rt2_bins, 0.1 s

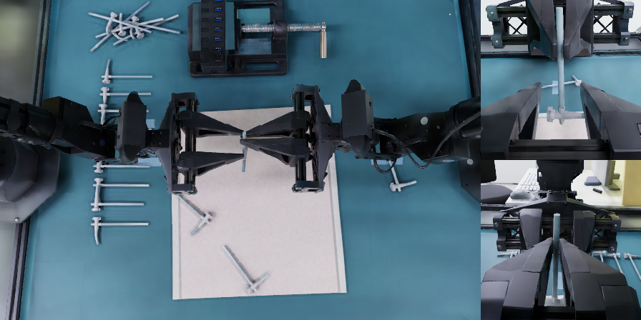R 4 7 199, 1 100 4, 100 -1 0, 3. L 5 30 168, -1 -100 2, -100 1 -2, 29. Camera -159 4 784, 22 3 -97, 0 -100 -3

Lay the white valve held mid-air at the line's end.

0 128 128 128 128 128 128 255 128 127 128 128 128 128 147
